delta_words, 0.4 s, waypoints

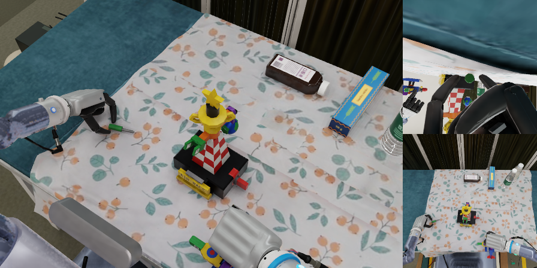R 68 734 253, 0 100 -1, -80 1 60, 23, tips -36 73 128, -36 119 135, -33 84 80, -50 84 71, -68 90 65. L -218 811 587, 79 56 -24, 22 11 97, 27, tips 46 65 129, 50 116 135, 39 83 79, 54 84 68, 70 91 59. Camera 822, 0 82 57, 100 0 0

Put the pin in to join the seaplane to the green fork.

R right 0 close 23t500500500i500500500r500500500 L right 7 down 3 near 1 tipaway 0 close 5t500500500m500500500
